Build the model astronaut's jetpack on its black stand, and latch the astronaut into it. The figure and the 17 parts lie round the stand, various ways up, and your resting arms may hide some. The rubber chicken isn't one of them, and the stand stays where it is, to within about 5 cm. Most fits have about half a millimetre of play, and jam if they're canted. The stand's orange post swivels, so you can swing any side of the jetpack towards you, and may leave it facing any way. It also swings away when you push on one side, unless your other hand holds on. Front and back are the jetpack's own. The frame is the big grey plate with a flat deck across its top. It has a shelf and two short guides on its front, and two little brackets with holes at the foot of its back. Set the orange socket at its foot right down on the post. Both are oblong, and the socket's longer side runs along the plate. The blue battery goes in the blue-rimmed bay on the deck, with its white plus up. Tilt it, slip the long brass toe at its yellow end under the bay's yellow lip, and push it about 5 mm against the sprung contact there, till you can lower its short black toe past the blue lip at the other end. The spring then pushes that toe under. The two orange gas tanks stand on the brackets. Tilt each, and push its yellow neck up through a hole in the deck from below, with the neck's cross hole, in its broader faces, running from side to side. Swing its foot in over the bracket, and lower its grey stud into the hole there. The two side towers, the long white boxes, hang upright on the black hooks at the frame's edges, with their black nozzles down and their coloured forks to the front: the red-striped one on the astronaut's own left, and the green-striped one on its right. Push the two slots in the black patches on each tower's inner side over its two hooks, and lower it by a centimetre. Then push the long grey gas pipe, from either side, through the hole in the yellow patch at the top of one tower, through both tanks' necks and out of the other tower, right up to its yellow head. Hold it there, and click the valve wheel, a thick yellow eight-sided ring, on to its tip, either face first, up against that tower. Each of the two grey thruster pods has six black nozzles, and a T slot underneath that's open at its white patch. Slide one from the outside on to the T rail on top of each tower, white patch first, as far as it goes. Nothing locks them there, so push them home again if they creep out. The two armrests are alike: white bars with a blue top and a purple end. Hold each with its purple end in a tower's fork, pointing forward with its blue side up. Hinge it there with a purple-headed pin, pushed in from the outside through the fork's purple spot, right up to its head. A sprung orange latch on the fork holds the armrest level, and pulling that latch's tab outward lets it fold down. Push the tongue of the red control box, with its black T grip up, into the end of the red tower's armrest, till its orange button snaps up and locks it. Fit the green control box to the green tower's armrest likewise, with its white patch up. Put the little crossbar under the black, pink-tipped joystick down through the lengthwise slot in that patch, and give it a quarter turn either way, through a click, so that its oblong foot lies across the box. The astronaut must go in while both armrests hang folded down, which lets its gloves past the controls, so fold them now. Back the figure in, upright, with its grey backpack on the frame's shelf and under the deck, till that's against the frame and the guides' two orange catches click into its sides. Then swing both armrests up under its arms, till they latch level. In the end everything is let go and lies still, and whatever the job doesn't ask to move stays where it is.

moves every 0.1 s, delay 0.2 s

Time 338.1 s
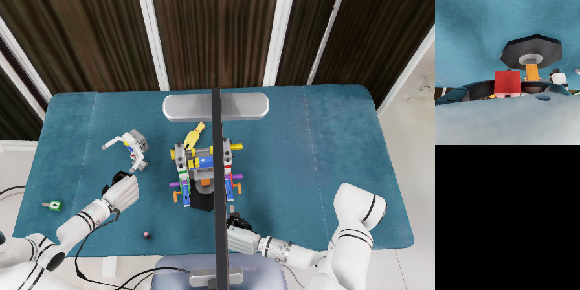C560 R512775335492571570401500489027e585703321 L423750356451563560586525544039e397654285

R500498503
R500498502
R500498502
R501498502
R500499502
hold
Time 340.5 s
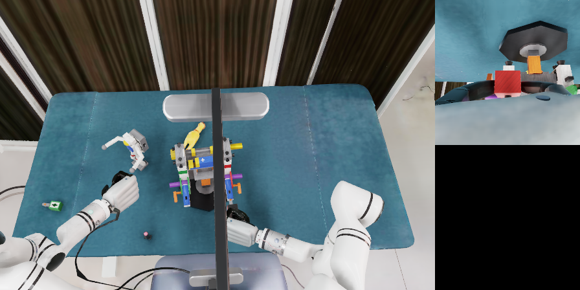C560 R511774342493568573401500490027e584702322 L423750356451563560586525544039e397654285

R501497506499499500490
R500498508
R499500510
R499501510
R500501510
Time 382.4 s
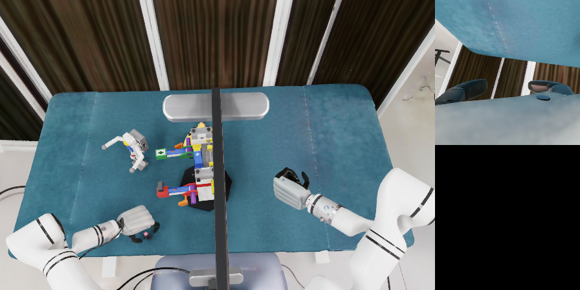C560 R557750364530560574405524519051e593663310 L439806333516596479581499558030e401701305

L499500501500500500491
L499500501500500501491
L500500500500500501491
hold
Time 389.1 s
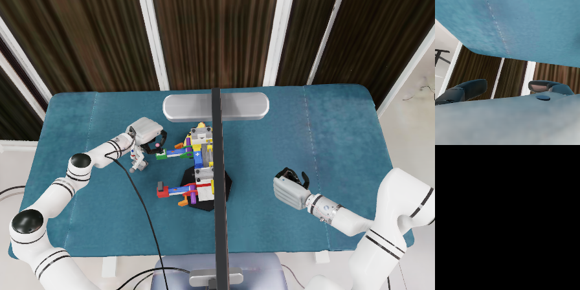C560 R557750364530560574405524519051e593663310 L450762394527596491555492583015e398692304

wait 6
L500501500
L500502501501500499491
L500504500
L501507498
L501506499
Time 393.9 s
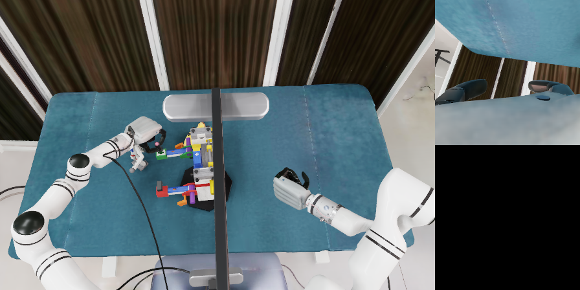C560 R557750364530560574405524519051e593663310 L450763395529595492554490583015e398694304

L500503499
hold
hold
hold
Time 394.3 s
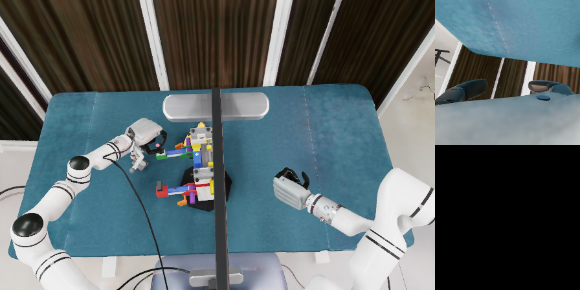C560 R557750364530560574405524519051e593663310 L450763395530595492554489583015e397696303

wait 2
L500501500
L500502499
L500502499
L501502499
L502502499
L501502499
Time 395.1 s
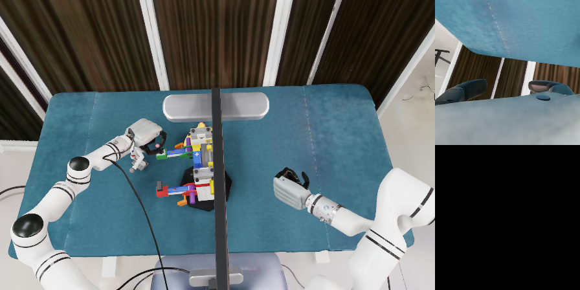C560 R557750364530560574405524519051e593663310 L450764394531595492554489583015e397696303

L499501499
L500502500
L500502501
L501502501
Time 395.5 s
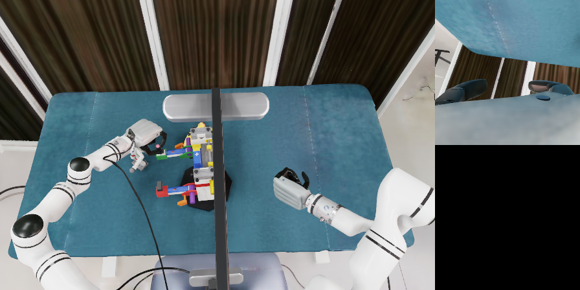C560 R557750364530560574405524519051e593663310 L450764394531595492554489584015e397697303

hold
hold
hold
hold
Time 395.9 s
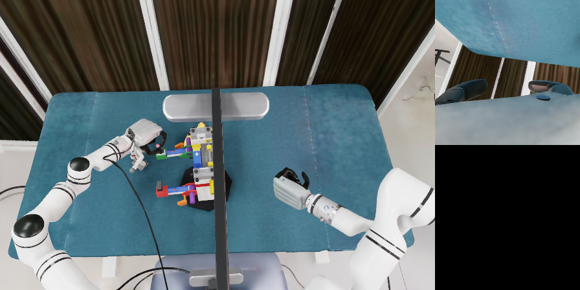C560 R557750364530560574405524519051e593663310 L450765395531595493554489584015e398697303

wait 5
L500502500
L499502502500502500491
L500502502
L500497505
L501497503
L500497501
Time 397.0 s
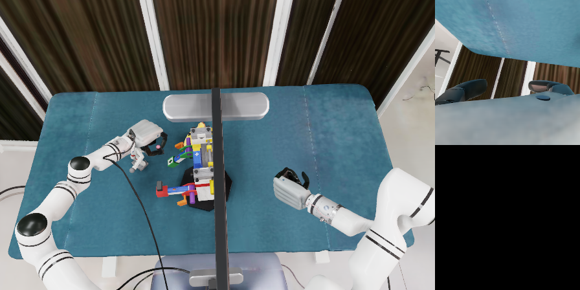C560 R557750364530560574405524519051e593663310 L450766395530595491556490582015e399698304

L499498501
L497499501
L497499503
L498499503
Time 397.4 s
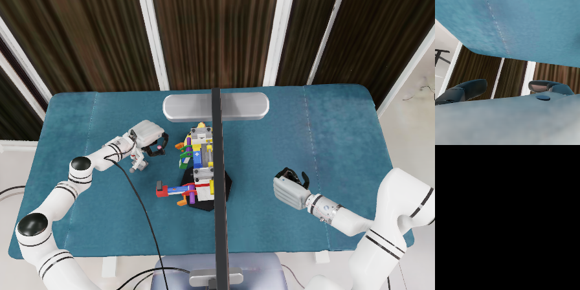C560 R557750364530560574405524519051e593663310 L451767394530595491556490582015e399698304

L499498503
L499497503
L498496503
L498496504
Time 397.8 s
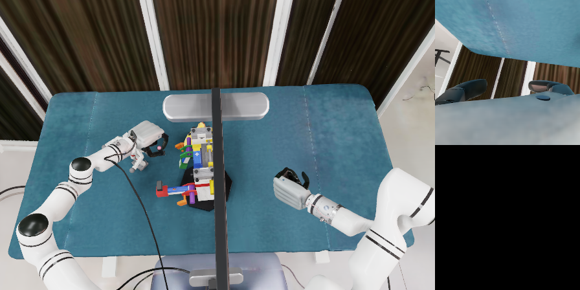C560 R557750364530560574405524519052e593663310 L451768394530595491556490582015e399699304

L498496504
L499497502
L500498501
hold
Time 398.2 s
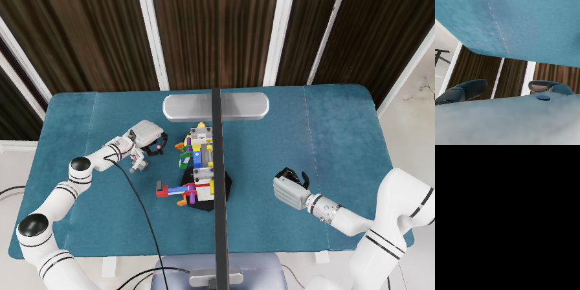C560 R557750364530560574405524519052e593663310 L451767395530595492556490583015e399699304

hold
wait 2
R494497497495501499512 L495486494502499500491
R488493494490502498512 L490474488503498500491
R486489495490502498507 L487470487504497500491
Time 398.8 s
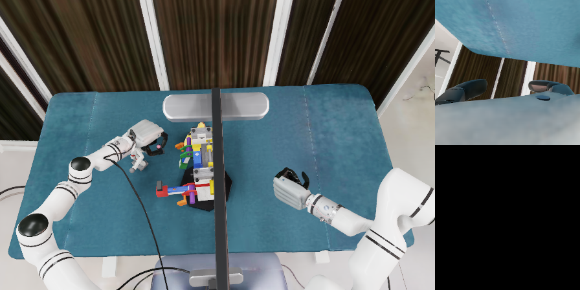C560 R557750363530562573405524519053e593661310 L451766395530595492555489582015e398698303

R488492496490499498510 L483479481502497502491
R489495497489497498510 L479487475500497503491
R490494499490496498507 L476491473499496503491
R490494499490498497509 L476493472498496503491
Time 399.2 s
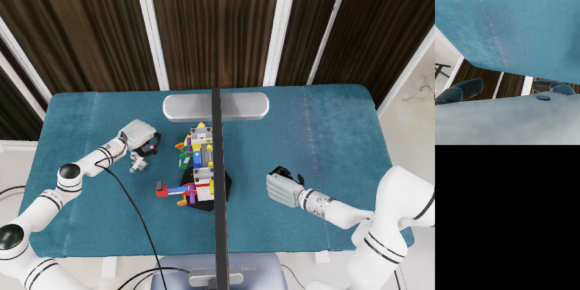C560 R552748360532573561405528516062e587650305 L446756388530595497553487584015e390691294

R489495499490500495509 L477494471498496503491
R488494499491500494506 L476495472498496503491
R486494499492502493511 L476496471497496503491
R485494499492503492510 L476497471497495504491
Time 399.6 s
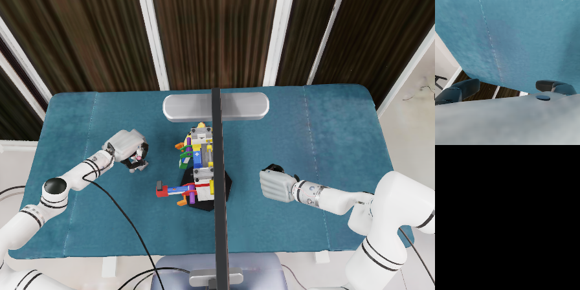C560 R547746359535581548407534510070e581641299 L437753376526596496549491587015e385683283

R482494498492504492507 L477497471498495504491
R474492498495500495515 L477495471498495504491
R466491496497497499515 L476494471497495504491
R463492494498496501509 L477493472497495504491
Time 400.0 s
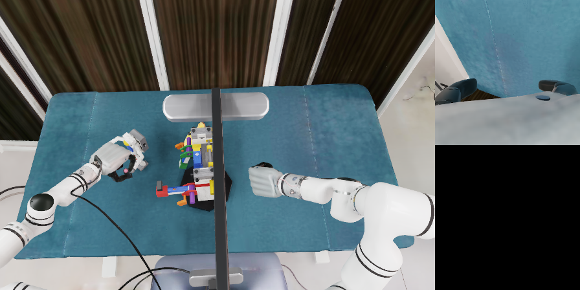C560 R541745357545582535411544511080e574636295 L429752364522597494544496590015e383675273

R478495496 L486497483498497503491
R478496496500494505510 L495500494
R471495495500491509510
R474496495501492508507
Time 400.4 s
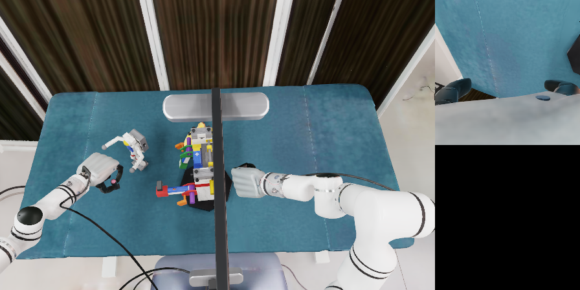C560 R530742355542584535410543506092e569634294 L422750356518598492539501592015e383668264

R476497496498491509506
R473497495495488511505
R467496495497486509500
R465498493496488508500
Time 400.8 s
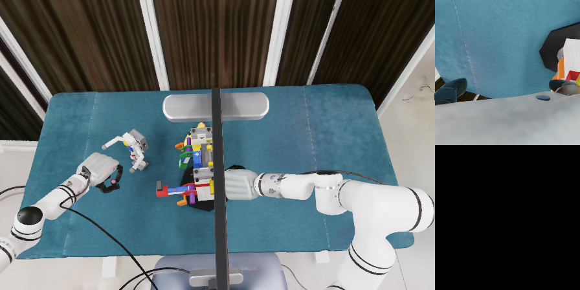C560 R519740353526589537405530493099e569636297 L422750356518598492539501592015e383668264

R468497495497490507500
R469498496499497501500
R466498496500502496500
R462496495500503496500e482495497
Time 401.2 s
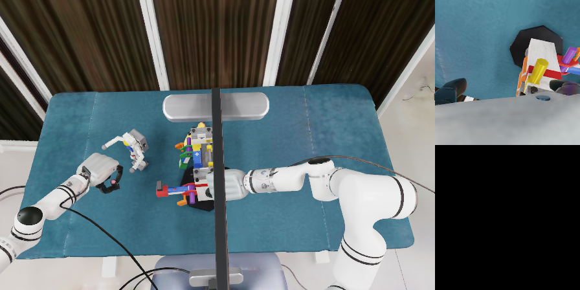C560 R506739351512593536404521479100e566639303 L422750356518598491539501592015e383668264

R466498497502508492500e478494494
R470500498503511489500
R480500496502507493500
R484501498502508493500
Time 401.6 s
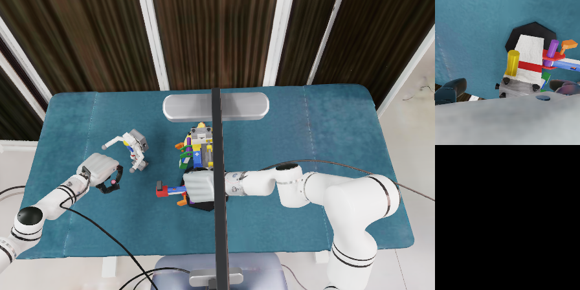C560 R493738350524590536405529488100e557637300 L422750356518598491539501592015e383668264

R486502501502512491500
R485501498502509493500
R490503502503508493500
R493505505503509493500
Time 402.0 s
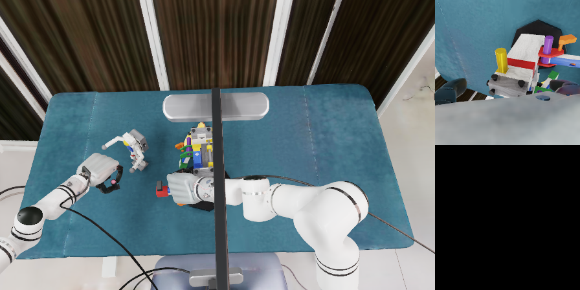C560 R486738349537586535408540502100e544635295 L422750356518598491539501592015e383668264

R493504504502508493500
R496503502501506495500
R500503502501506496500
R503504503501507495500
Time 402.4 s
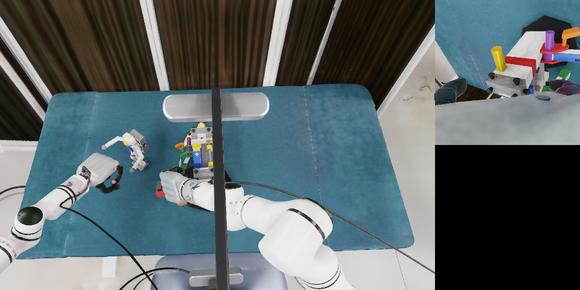C560 R483739351549581533413547514100e531636288 L422750356518598491539501592015e383668264

R505504505502508494500
R503504504502508494500
R502503502501504497500
hold
